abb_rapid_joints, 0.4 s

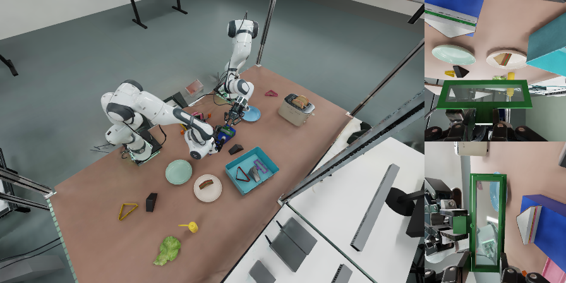R joints 15 13 21 -126 83 120 -39, 366 -23 241, -32 87 -37, 2 -39 -92, 36. L joints 13 2 -58 -135 -128 148 -41, 400 25 267, 25 -88 -40, 94 31 -11, 22. Camera 871 -572 1204, -40 38 -83, 68 73 0
T_ROB_R: MoveAbsJ [14.8,13.4,20.5,-126.1,82.7,119.9,-38.8], vmax, fine, tool0;
T_ROB_R: g_MoveTo 35.6;
T_ROB_L: MoveAbsJ [12.7,2.5,-58.3,-135.1,-127.8,148.1,-40.6], vmax, fine, tool0;
T_ROB_L: g_MoveTo 21.7;

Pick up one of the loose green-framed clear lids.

T_ROB_R: g_MoveTo 59.5;
T_ROB_L: MoveAbsJ [12.4,2.5,-58.0,-135.0,-127.8,148.2,-40.6], vmax, fine, tool0;
T_ROB_L: g_MoveTo 0.4;
